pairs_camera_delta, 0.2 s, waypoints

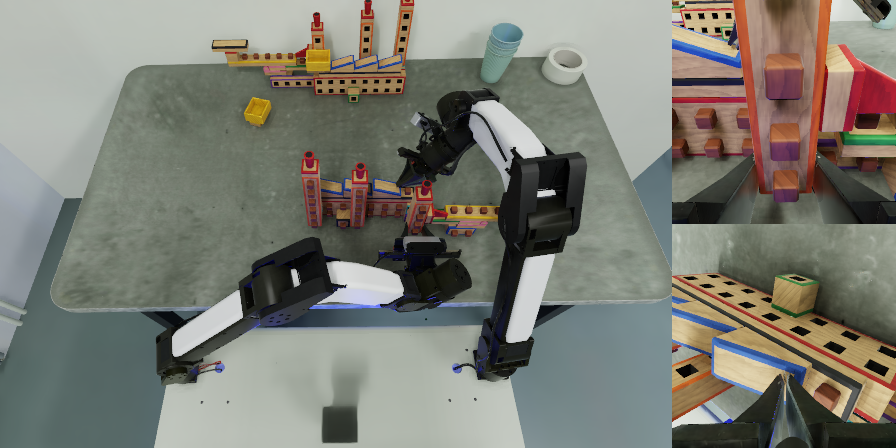R 143 -89 863, -60 49 63, 78 17 61, 0. L 174 8 874, 1 -73 68, 100 0 -1, 31. Camera 823, -1 -48 -88

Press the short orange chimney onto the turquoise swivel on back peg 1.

R: position x=+13 y=+13 z=+20 rotation rx=-0.9 ry=+5.0 rz=-3.3 | L: position x=+2 y=+0 z=+2 rotation rx=-0.6 ry=+0.3 rz=+0.6 grip=-31
